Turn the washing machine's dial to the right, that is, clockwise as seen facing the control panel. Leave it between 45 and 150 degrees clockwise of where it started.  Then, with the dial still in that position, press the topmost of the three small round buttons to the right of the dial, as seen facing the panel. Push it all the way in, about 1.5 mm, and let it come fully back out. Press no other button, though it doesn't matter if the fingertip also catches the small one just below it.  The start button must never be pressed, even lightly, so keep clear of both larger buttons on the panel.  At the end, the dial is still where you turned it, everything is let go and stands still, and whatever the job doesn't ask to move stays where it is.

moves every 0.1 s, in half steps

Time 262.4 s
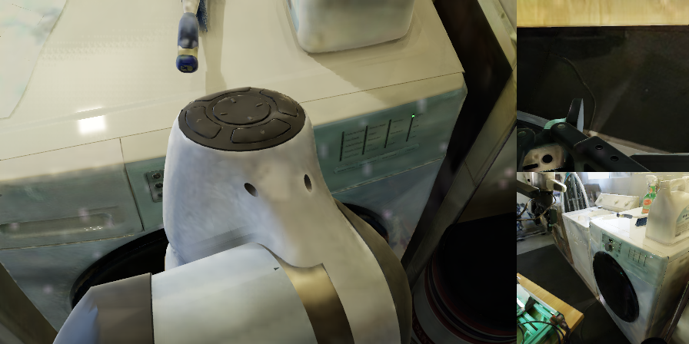C562 R491662275493595470420477445087e549577189

R500512516511492491500
R500524532522484482500
R500534548532478475500
R501538553536474470500
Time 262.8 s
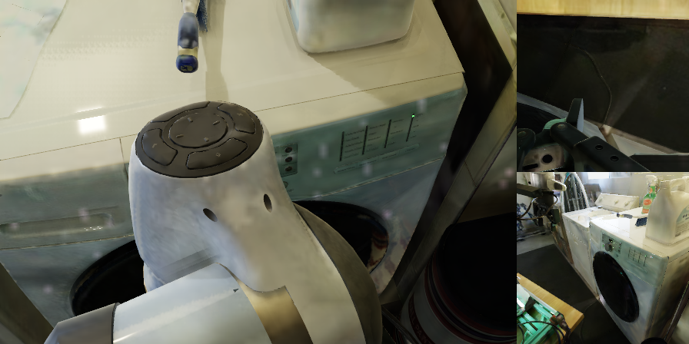C562 R491665279502598480423489438087e547577190

R500540556536472467500
R502540555538474466500
R500538556539474468500
R500538556539476468500
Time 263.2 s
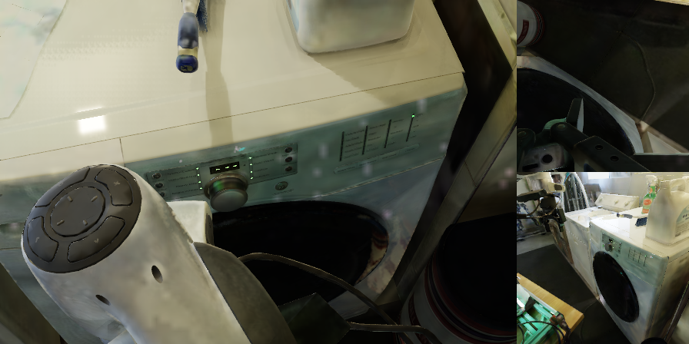C562 R491671287519598500433513427087e544575191

R501538557539476468500
R503536556539476468500
R503536556537476469500
R504536558538476471500
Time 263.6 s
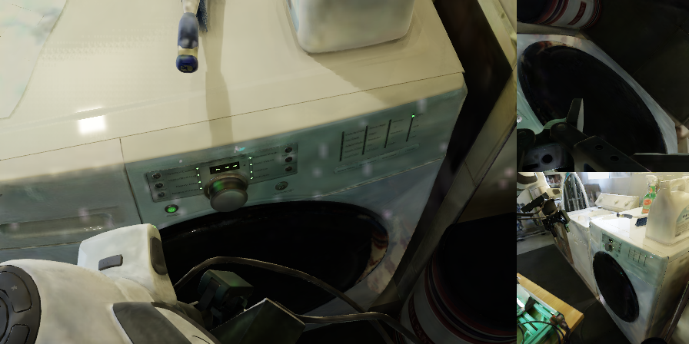C562 R491675294531593520445534424087e540573192

R507536560538476471500
R507538560540478470500
R507538560537478469500
R505538560537478469500
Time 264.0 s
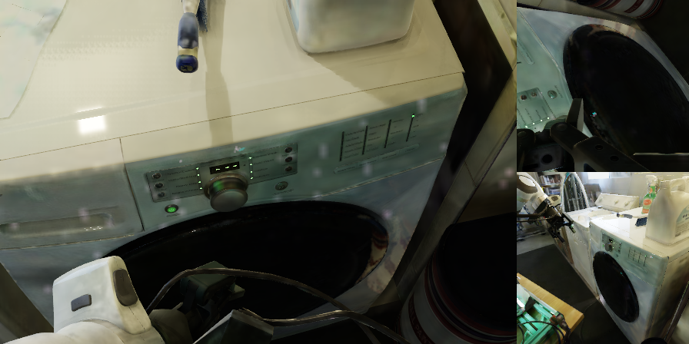C562 R491681304542579545465560428087e531571195

R503538561536476470500
R500540560537476472500
R498542559535476473500
R497544558535476473500e420482597
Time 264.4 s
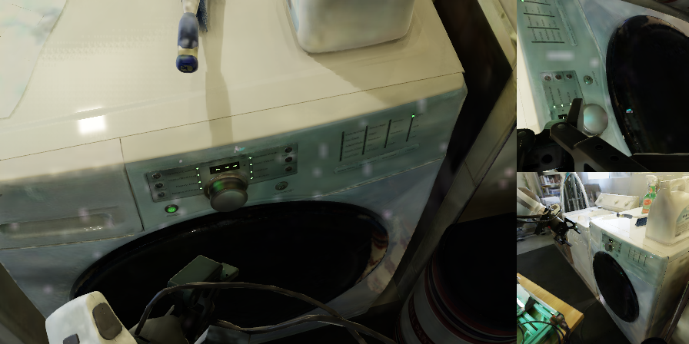C562 R492686312546560565486577438087e519568201

R494546557533476474500e426484619
R493544560535478473500
R489540564536478474500
R484542567536478474500
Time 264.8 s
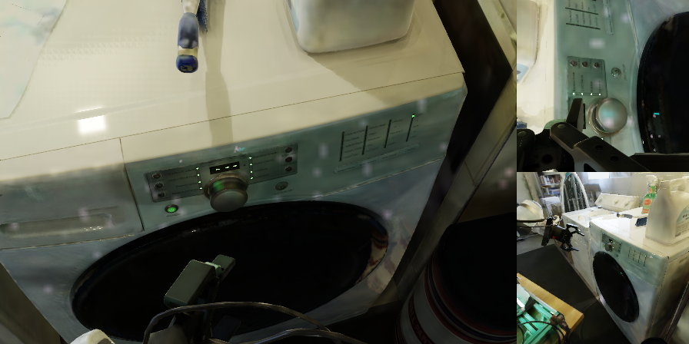C562 R493690319544539581507588454087e510567218

R481546567534476475500
R481552567534476475500
R482554561532478479500
R485554553527482482500
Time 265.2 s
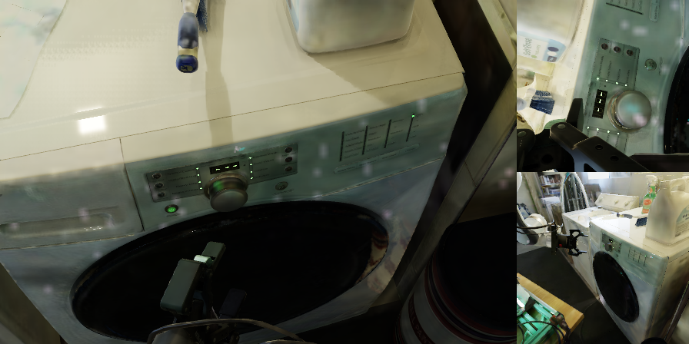C562 R491694327535516592526593473087e503571242

R488552546522486487500
R493538536516494491500
R498530532514494492500
R497520527513494495500
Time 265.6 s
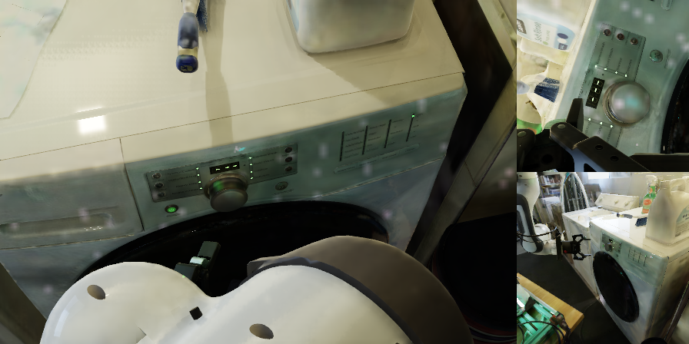C562 R491700331531508595533592481087e500579259

R497514527515494494500
R498512524515494494500
R495512524515492494500
R495514524514492492500
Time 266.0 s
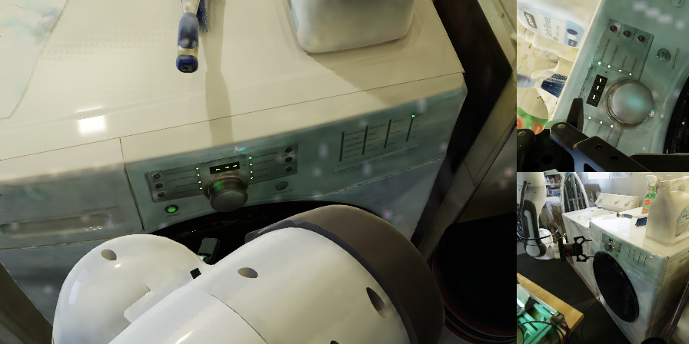C562 R491702334527500596538592489087e498585268

R495512519511494496500
R496508514508496498500
R495502512506498499500
R496496509
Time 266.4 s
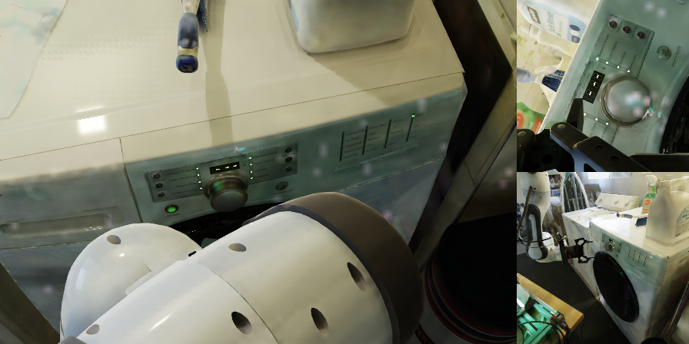C562 R491703335526497597541591492087e497588272

R496494509
R496494509
R497496506
R499500503
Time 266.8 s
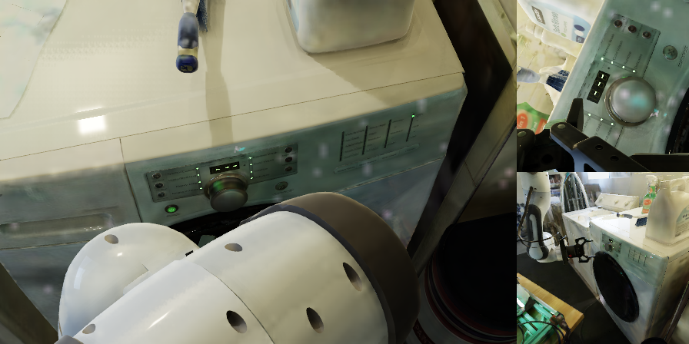C562 R490703336525496597541591493087e496589272

R501500502
hold
hold
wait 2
R505504529
